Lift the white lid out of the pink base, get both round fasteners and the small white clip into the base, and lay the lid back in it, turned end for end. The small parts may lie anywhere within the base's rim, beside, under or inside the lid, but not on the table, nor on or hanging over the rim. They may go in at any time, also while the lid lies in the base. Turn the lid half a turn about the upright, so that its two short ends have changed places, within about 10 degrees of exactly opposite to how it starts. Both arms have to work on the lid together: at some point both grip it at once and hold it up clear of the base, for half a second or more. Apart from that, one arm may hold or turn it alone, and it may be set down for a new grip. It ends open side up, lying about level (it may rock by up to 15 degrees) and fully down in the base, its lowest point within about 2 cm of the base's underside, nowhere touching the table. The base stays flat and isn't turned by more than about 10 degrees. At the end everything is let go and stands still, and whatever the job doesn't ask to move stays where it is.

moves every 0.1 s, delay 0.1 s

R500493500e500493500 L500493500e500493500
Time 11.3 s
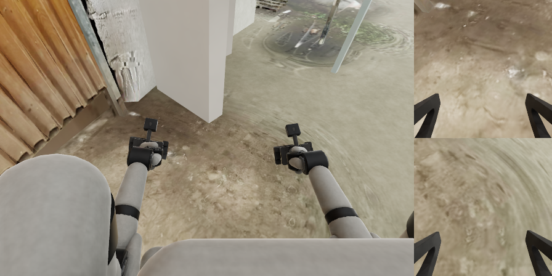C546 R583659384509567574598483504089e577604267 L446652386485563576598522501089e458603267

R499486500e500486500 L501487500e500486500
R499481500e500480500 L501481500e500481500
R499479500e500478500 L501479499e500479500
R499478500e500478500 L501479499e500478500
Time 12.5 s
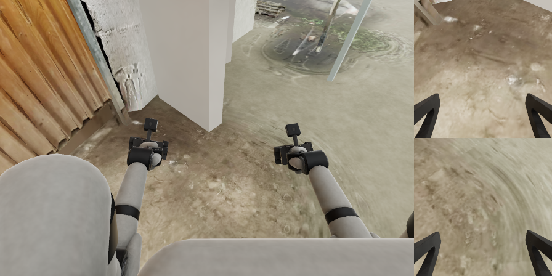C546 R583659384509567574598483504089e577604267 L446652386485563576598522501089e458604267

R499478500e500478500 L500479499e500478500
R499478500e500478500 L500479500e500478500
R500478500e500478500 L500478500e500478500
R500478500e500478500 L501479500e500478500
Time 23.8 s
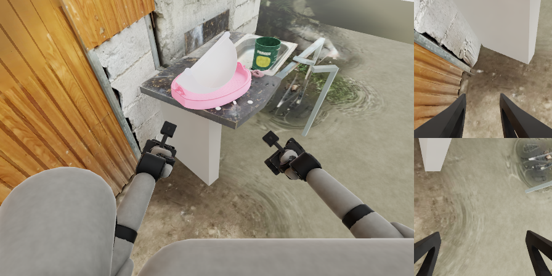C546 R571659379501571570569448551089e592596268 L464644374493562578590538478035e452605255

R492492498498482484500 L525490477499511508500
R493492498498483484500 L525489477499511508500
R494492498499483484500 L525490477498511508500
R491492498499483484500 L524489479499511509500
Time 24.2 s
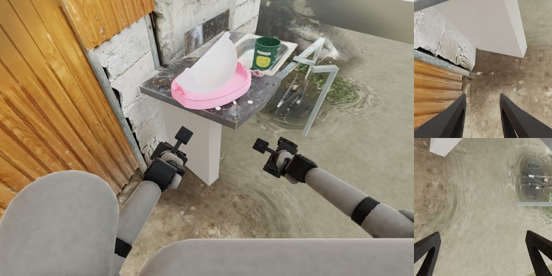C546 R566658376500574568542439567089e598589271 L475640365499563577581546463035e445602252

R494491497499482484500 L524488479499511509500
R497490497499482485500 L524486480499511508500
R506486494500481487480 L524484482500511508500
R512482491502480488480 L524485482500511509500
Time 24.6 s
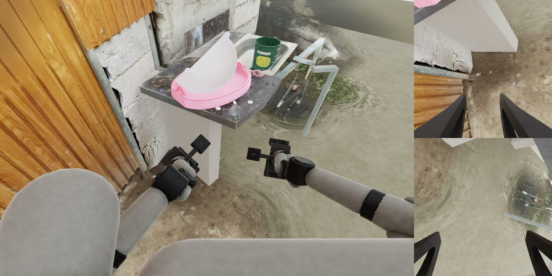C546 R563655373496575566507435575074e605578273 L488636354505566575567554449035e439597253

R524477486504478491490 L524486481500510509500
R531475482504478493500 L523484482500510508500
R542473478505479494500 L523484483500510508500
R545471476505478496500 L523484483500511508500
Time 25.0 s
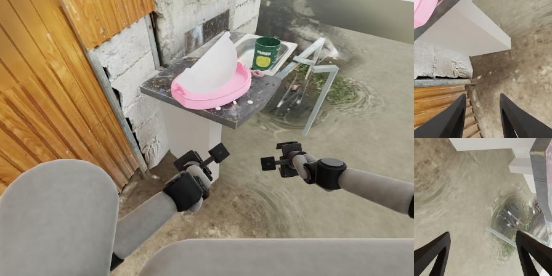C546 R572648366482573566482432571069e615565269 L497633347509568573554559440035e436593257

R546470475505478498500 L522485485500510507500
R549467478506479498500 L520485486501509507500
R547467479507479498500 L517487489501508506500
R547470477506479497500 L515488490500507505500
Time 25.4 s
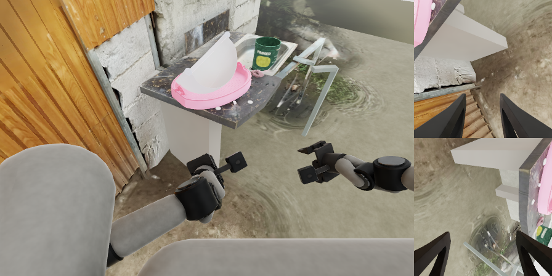C546 R588637355461568562461427556069e623549262 L506629339512569571540563433035e435588263

R539475480505482497500 L512489494500505504500
R532478484504485498500 L512491494500504503500
R519484489503489499500 L507494497501503502500
R512490493502493499500 L505497498
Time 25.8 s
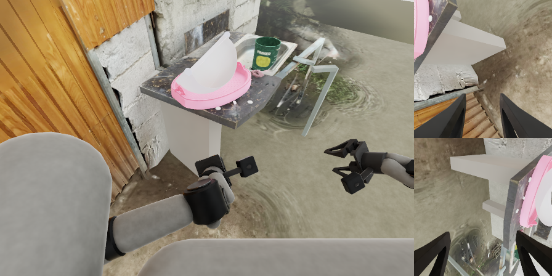C546 R601629349450566557448425541069e624541260 L510626337513569571533564431035e435586267

R505495497501496500500 L501498500
R502496500
R501498500
hold
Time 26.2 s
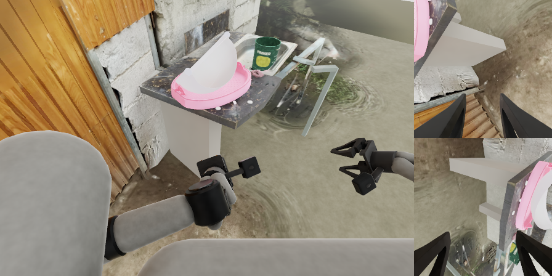C546 R602628348449565556447425539069e625541260 L511625336514569571532564431035e435585267

hold
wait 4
B503496503
B507493505
B510489507
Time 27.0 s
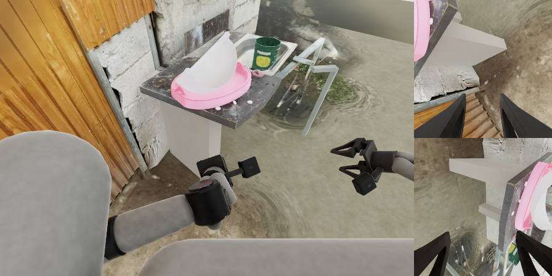C546 R602628348448565555447425539069e625541261 L510625337513569571532565431035e436585268

B512487508
B513486509
B513486509
B513485509
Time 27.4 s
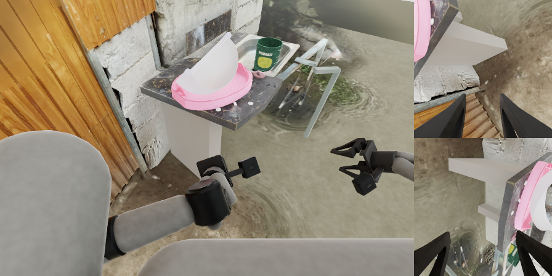C546 R602628348448565555447425539069e625541260 L510625337513569571532565431035e435585268

B513485509
B513485509
B513485509
B513486509
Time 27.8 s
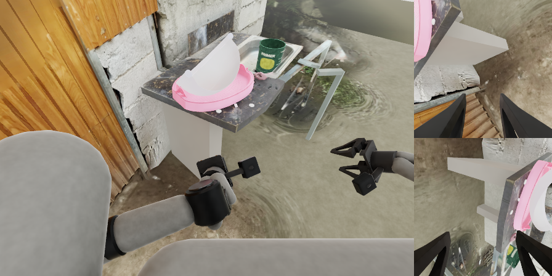C546 R602628348448565555447425539069e624541260 L510625337513569571532565431035e435585268

B513486510
B513486510
B513485509
B513485509
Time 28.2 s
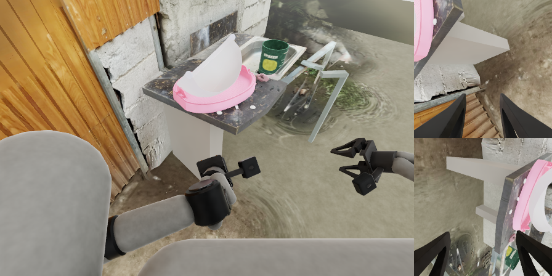C546 R602628348448565555447425539069e625541260 L511625337513569571532565431035e435585268

B513485509
B514485509
B514486509
B513486509
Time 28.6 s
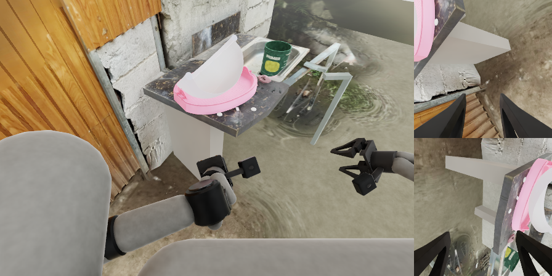C546 R602628348448565555447425539069e624541260 L511625337513569571532565431035e435585267

B513486509
B513485509
B513485509
B513485509
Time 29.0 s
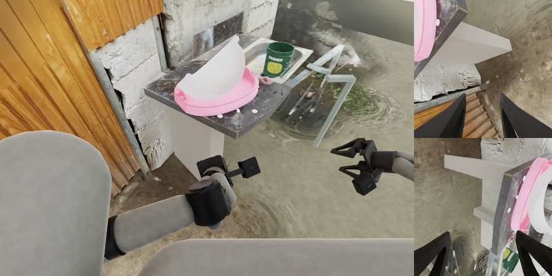C546 R602628348448565555447425539069e624541260 L511625337513569571532565431035e435585268

B513485509
B513486509
B513486510
B513486510
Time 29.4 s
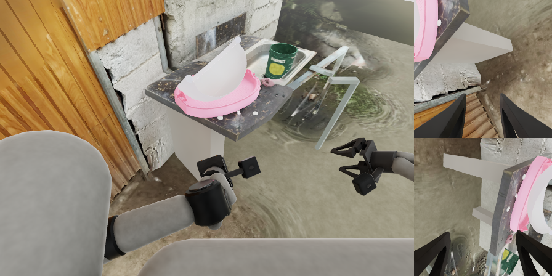C546 R602628348448565555447425539069e625541260 L511625337513569571532565431035e435585268

B513485509
B513485509
B513485509
B513485509
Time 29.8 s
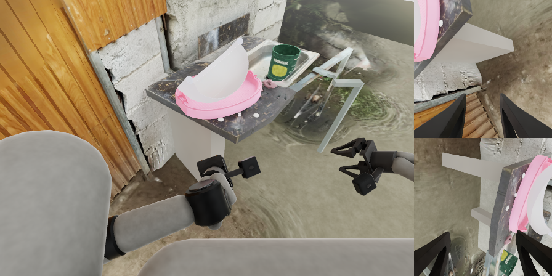C546 R602628348448565555447425539069e624541260 L511625337513569571532565431035e435585268

B513485509
B513486509
B513486509
B513486509
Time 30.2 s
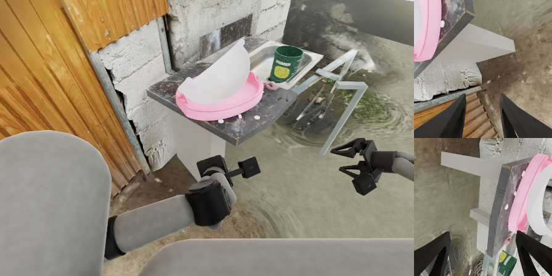C546 R602628348448565555447425539069e625541260 L511625337513569571532565431035e435585268

B513485509
B513485509
B513485509
B513485509
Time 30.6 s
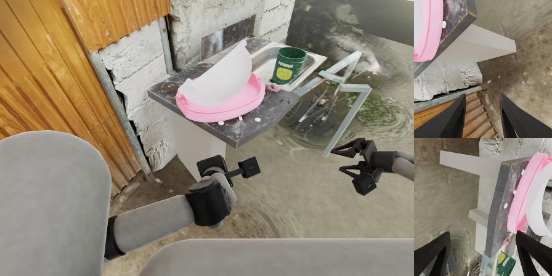C546 R602628348448565555447425539069e624541260 L511625337513569571532565431035e435585268

B513485509
B513486509
B513486509
B513486509
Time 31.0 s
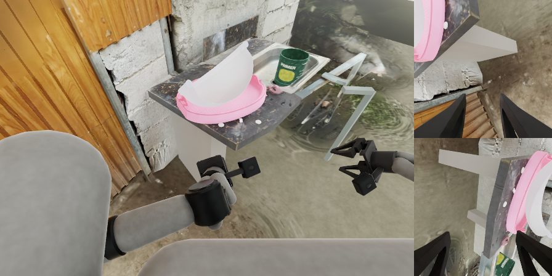C546 R602628348448565555447425539069e625541260 L511625337513569571532565431035e435585268

B513485509
B513485509
B513485509
B513485510
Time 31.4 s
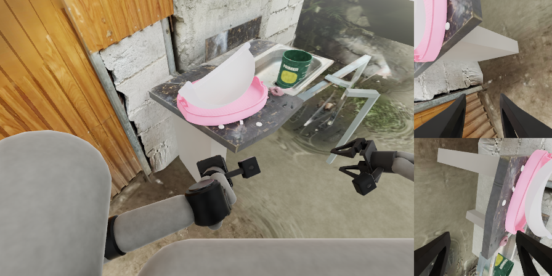C546 R602628348448565555447425539069e624541260 L511625337513569571532565431035e435585268

B513485509
B513485509
B513486509
B513486509
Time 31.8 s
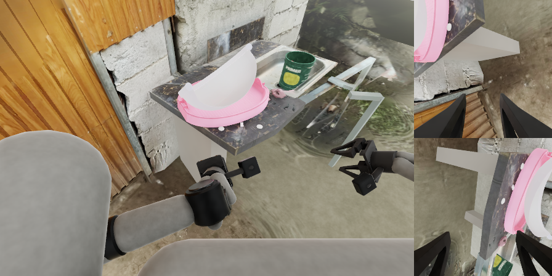C546 R602628348448565555447425539069e624541260 L511625337513569571532565431035e435585268

B513486509
B513485510
B513485510
B513485509
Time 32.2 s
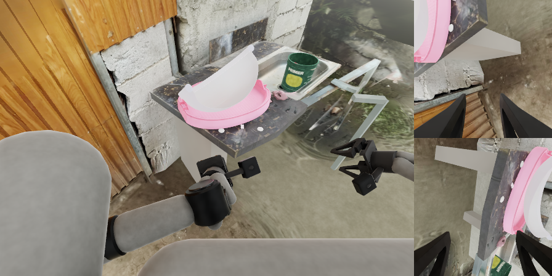C546 R602628348448565555447425539069e624541260 L511625337513569571532565431035e435585268

B513485509
B513485509
B513485509
B513485509
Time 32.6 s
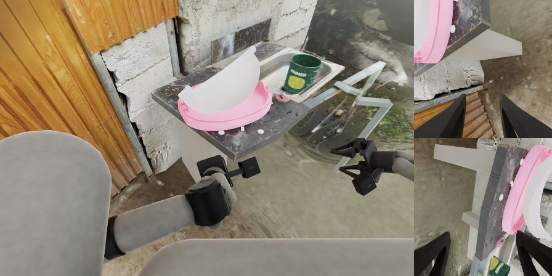C546 R602628348448565555447425539069e624541260 L511625337513569571532565431035e435585268

B513486509
B513486509
B513486509
B513485509
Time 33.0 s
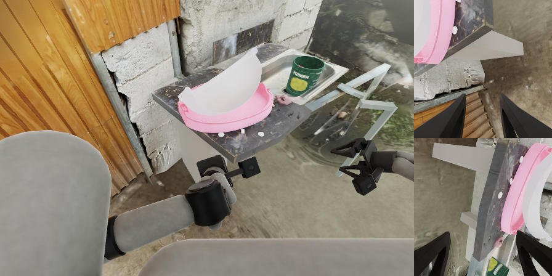C546 R602628348448565555447425539069e625541260 L511625337513569571532565431035e436585268

B513485509
B513485509
B512485509
B512485509
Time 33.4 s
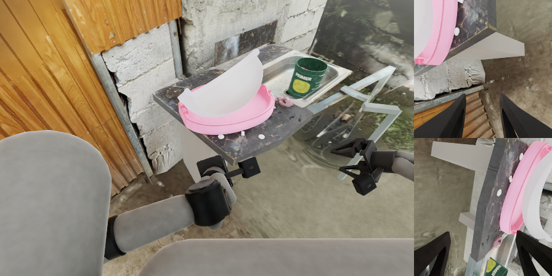C546 R602628348448565555447425539069e625541260 L511625337513569571532565431035e435585268

B512485509
B513485509
B513486509
B513486509
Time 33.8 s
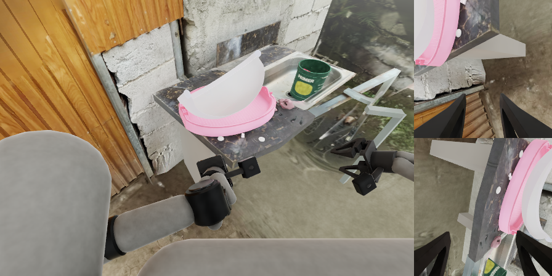C546 R602628348448565555447425539069e624541260 L511625337513569571532565431035e435585268

B513486509
B513485509
B513485509
B513485509
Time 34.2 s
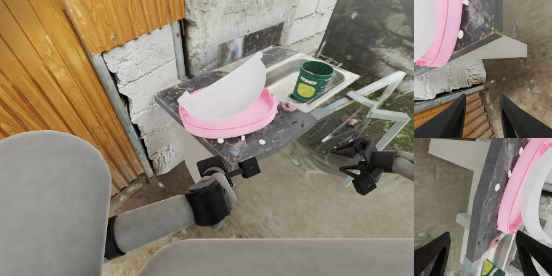C546 R602628348448565555447425539069e624541260 L511625337513569571532565431035e435585268

B513485510
B513485509
B513485509
B513485509
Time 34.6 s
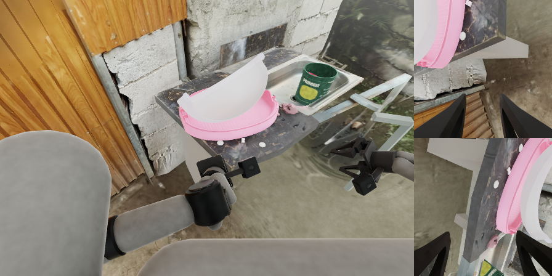C546 R602628348448565555447425539069e624541260 L511625337513569571532565431035e435585268

B513485509
B513486509
B513486509
B512486509
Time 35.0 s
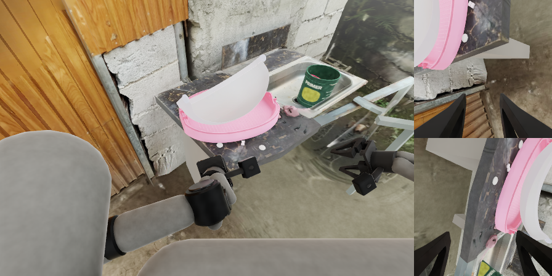C546 R602628348448565555447425539069e625541260 L511625337513569571532565431035e435585267

B512485509
B512485509
B513485509
B513485509
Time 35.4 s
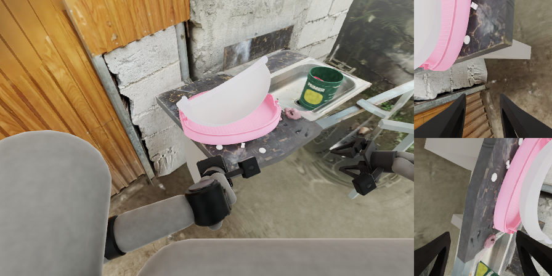C546 R602628348448565555447425539069e624541260 L511625337513569571532565431035e435585268

B513485509
B513485509
B513485509
B513485510
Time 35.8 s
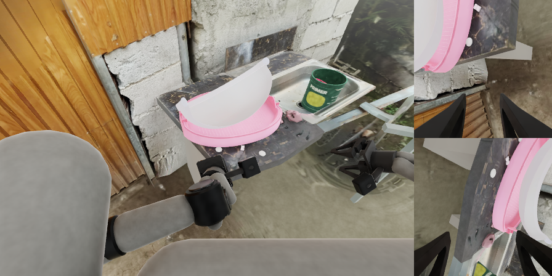C546 R602628348448565555447425539069e624541260 L511625337513569571532565431035e435585268

B513485510
B513485509
B513486509
B512486509
